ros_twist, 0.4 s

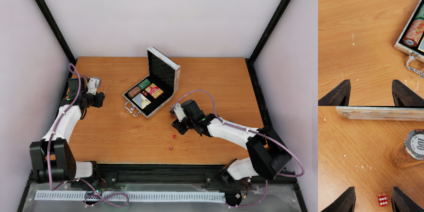R 262 -76 73, 41 45 -79, 73 -69 -1, 39. L 367 306 153, 68 -15 -72, -23 -97 -2, 46. Camera -178 1 952, 52 1 -85, 0 -100 -1

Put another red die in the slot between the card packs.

right_twist: {linear: {x: -0.005, y: -0.033, z: -0.029}, angular: {x: 0.00, y: 0.00, z: 0.01}}
right_gripper: {position: 0.039}
left_twist: {linear: {x: 0.000, y: 0.000, z: 0.000}, angular: {x: 0.00, y: 0.00, z: 0.00}}
left_gripper: {position: 0.046}
